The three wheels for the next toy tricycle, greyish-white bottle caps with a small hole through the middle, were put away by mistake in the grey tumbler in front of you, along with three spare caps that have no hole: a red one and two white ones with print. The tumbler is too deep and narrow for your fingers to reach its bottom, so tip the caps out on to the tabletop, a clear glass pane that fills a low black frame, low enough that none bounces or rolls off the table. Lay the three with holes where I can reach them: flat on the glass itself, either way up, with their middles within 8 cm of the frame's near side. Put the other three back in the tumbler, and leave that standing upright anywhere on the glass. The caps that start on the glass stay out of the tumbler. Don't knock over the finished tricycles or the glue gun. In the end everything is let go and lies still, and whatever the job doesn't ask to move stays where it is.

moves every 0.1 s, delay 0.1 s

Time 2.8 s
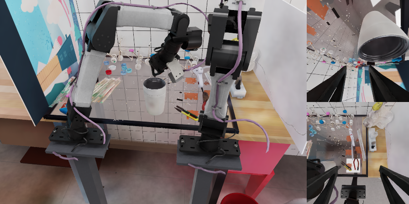C537 R562578448504588547599501490090 L503616449469587539429507430048

L500498497500510511500
L497498498500508510500
L496498498500505508500
L496498498500504507500
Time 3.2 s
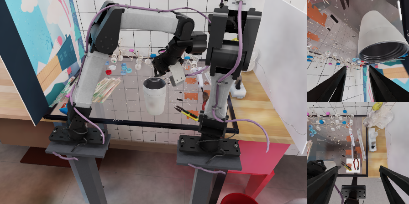C537 R562578448504588547599501490090 L505617449468585543423503437048

L495498498500503507500
L495498498500502507500
L495498498500502506500
L495499498499502505500
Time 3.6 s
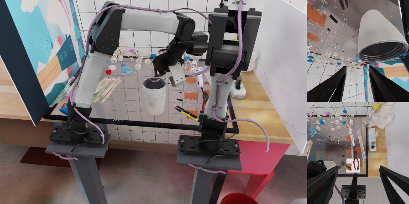C537 R562578448504588547599501490090 L505617448467584544422502438048

L496499499499501504500
L497499500
hold
hold
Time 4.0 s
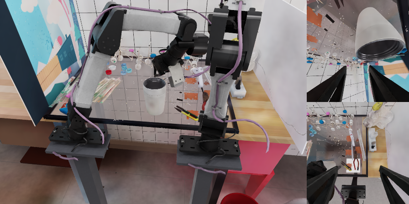C537 R562578448504588547599501490090 L504616448465583543421498439048

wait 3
L501510498
L502521496
L502529496
L503533497
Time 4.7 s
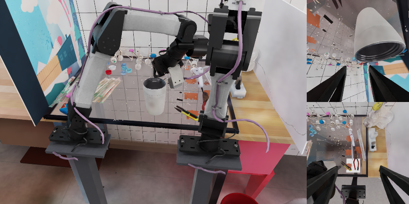C537 R562578448504588547599501490090 L503619447463583543421496439048

L504526499
L505520500501499497500
L504513500501499497471
L503509500501499497471
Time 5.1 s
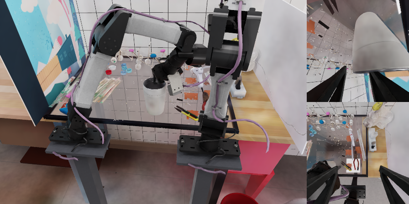C537 R562578448504588547599501490090 L503625447463582543420496440041

L502507499501499498484
L501506499
L500505499
L500505499
